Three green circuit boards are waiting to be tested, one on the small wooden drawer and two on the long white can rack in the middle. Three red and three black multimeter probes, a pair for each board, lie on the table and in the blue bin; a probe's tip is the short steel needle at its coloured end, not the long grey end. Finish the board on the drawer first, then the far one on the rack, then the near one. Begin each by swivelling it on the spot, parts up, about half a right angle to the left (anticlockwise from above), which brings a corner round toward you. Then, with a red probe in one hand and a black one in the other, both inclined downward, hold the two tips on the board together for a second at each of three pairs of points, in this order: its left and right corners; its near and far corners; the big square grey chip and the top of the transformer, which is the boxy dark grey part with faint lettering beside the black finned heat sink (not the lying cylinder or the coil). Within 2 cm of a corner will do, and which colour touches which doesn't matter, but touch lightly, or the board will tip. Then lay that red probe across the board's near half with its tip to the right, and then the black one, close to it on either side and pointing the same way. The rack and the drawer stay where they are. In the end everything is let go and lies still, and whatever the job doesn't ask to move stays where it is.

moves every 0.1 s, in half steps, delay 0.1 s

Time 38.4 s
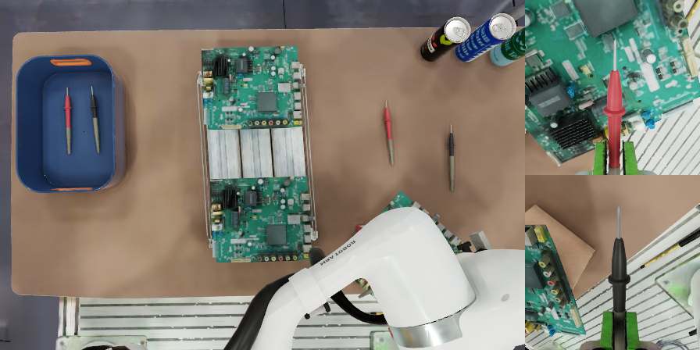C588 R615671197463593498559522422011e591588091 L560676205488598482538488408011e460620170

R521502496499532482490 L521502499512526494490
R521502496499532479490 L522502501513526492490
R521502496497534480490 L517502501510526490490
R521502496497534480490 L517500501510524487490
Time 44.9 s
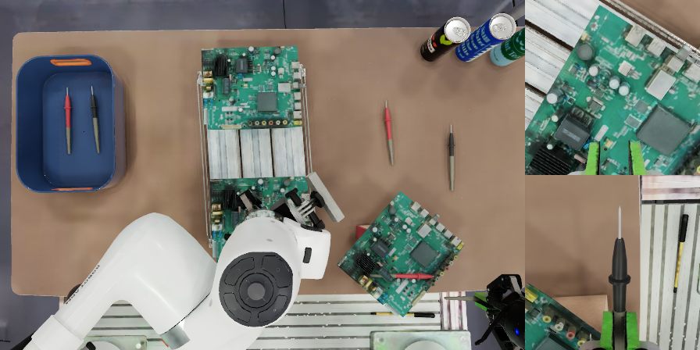C588 R600675196502600500499500400010e570605080 L499676236504599512559507420019e413579149

R477502497 L437500530502484497500
R476502499 L440502530502484497500
R476502499 L438502528504484498500
R476502499e493512492 L438502528503484500500
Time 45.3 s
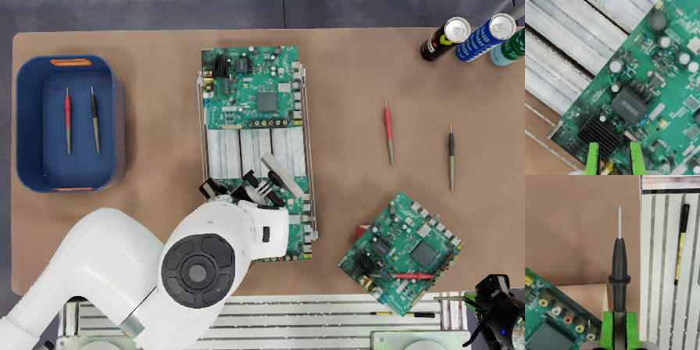C588 R595676196502600500499500400010e570606079 L486677242504599514569508428019e409578146

R477502497e493514492 L437500530503484500500
R477502497 L437500533504484498500
R478500499 L439500531506484499500
R476500499 L438502528504486501500
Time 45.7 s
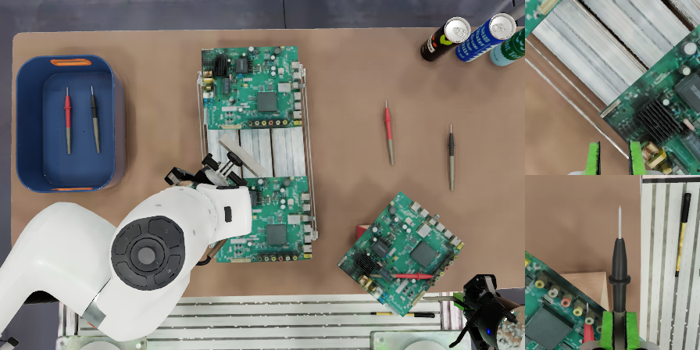C588 R591676196503600500499500400010e570607078 L473677248502599517577509437019e406577144

R476502499 L437500530503486500500
R476502499 L436500532504484498500
R478502499 L437500530504484498500
R478500499 L438502528504484501505
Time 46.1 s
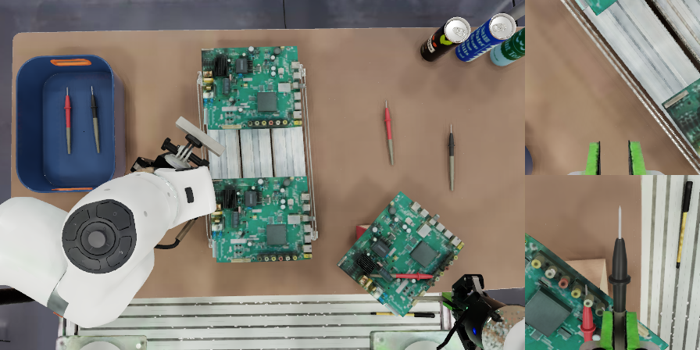C588 R586677196503600500499500400010e571607077 L459678254500598519584511446019e404577143

R476502499 L439502531504484501505
R476502499 L437500533504484501500
R476502499e495508496 L436500532503484500500
R476502499e492508497 L436500532503484500500
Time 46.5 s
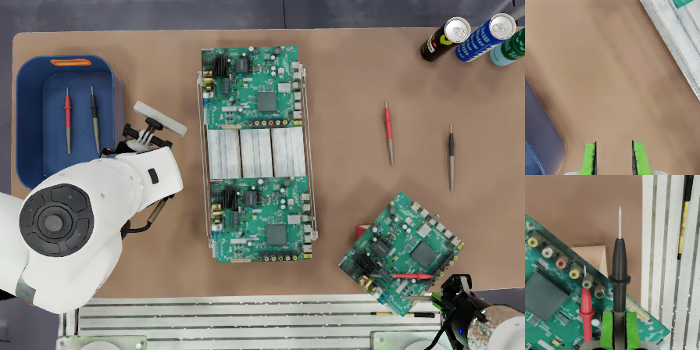C588 R581677196502600500499500400010e571608077 L446678261497598521590512457025e402577143

R478502499 L439502531504484501500
R480500500 L439502531504484501500
R478500499 L437502533504484501500
R476500499 L436502534503484500500
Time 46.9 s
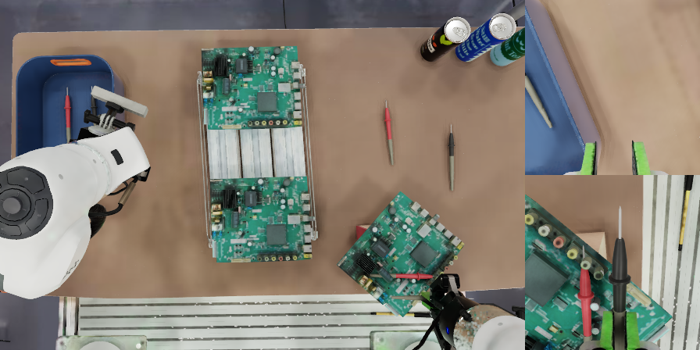C588 R576677196503600500499500400010e570609076 L432678266494597523594514469025e401577144

R477504497 L436502534503484500500
R477506500 L439502534503484502500
R477506500 L437500533503486502500
R480510503 L437500533503484502500
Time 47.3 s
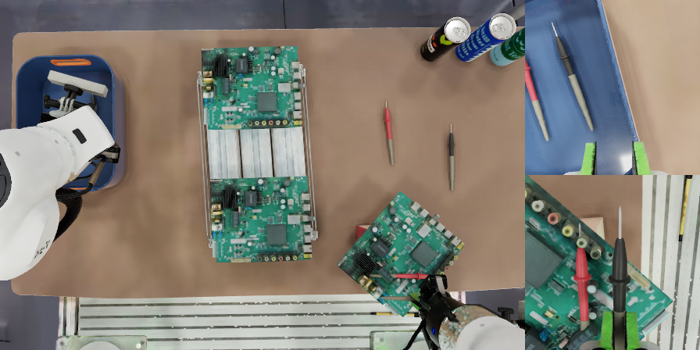C588 R572678196503600500499500400010e570609076 L419679272490597524597515480025e400577147

R484514501 L436500534504484501500
R484518501 L436502534504484501500
R490520500 L439504534504484501500
R496522502e494506498 L440504532503486502500
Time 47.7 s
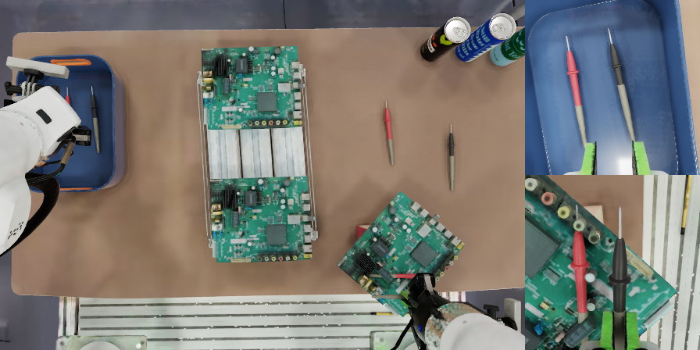C588 R568681196503600500499500400010e570608076 L406679278487596525598516492025e399578151

R502522501e493506500 L446504532502488501500
R500516503 L463502522502490501500
R502512501 L478512516502494501500
R502510501 L487522510502496501500
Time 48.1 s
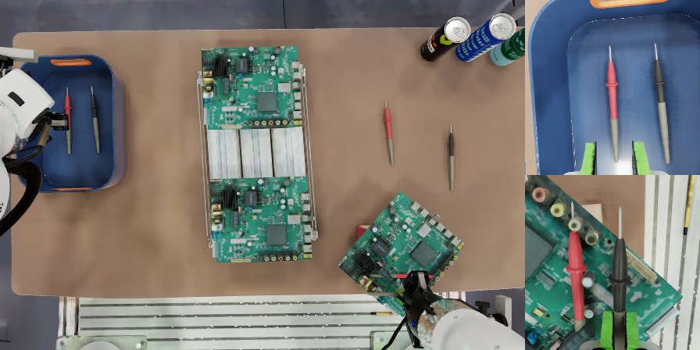C588 R568685196503600500498500400010e570609077 L397681282484595525599517499025e398579155

R502512501 L486526509
R500510500 L486520509500498500500
R500508500 L491512508500498500500
R502508501 L492510507
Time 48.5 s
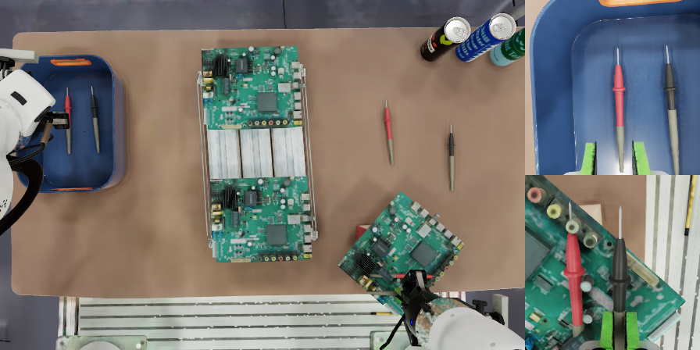C588 R568687196503600500498500400010e569609077 L395685283483595525598517501025e398580157

R502506501e491508498 L491512508503498500500
R502508501e491508498 L491512508
R503506502 L492512507502498501500
R503504500 L495508506
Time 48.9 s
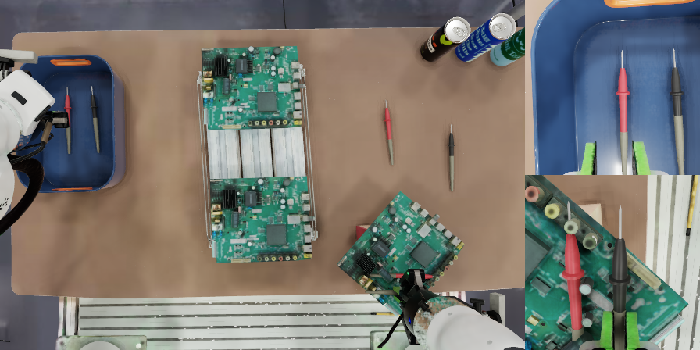C588 R568688196503600500498500400010e569609077 L394688284483595525598517502025e398580158

L496502505
L499498504
L498498503
L498498503
L498498503
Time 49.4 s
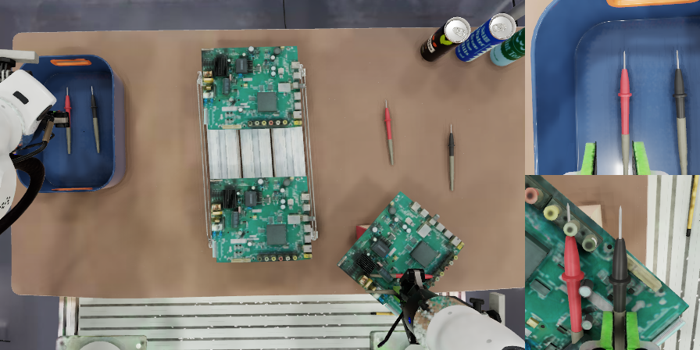C588 R568688196503600500499500400010e568610077 L393688284482595525598518503025e398580159

hold
hold
hold
R500500500500500500514
